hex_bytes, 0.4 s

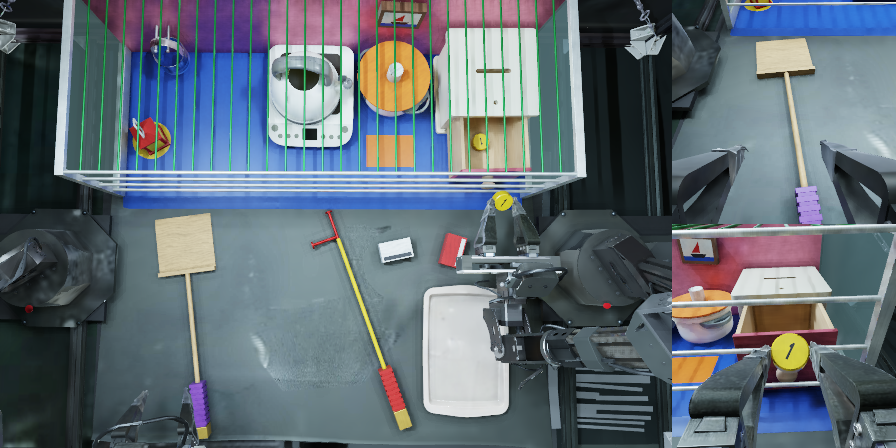R 276 733 99, 0 3 100, 100 1 0, 29. L -248 741 -196, -3 58 81, 100 2 3, 53. Camera 853, 2 100 9, 100 -2 0

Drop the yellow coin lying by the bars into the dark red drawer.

7EE80A7EE7F481E7E7CC380080080080080080019B
